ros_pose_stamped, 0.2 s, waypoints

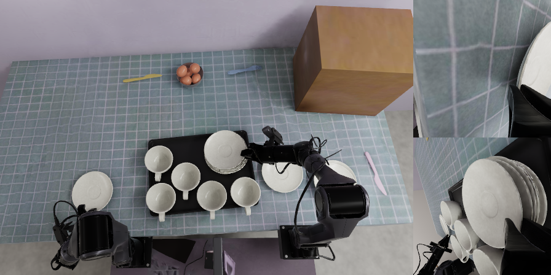R 293 -136 90, 25 71 -66, -22 -62 -75, 15. L 125 430 24, 65 5 -76, 76 5 65, 8. Camera -7 5 1033, 37 0 -93, -5 -100 -2
right_pose: {position: {x: 0.2935, y: -0.1357, z: 0.0899}, orientation: {x: -0.897, y: 0.154, z: -0.069, w: 0.408}}
right_gripper: {position: 0.0147}
left_pose: {position: {x: 0.1254, y: 0.4302, z: 0.0239}, orientation: {x: 0.640, y: 0.687, z: 0.254, w: 0.234}}
left_gripper: {position: 0.0075}

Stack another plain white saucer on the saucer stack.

right_pose: {position: {x: 0.2889, y: -0.1550, z: 0.0855}, orientation: {x: -0.917, y: 0.161, z: -0.071, w: 0.358}}
right_gripper: {position: 0.0144}
left_gripper: {position: 0.0000}
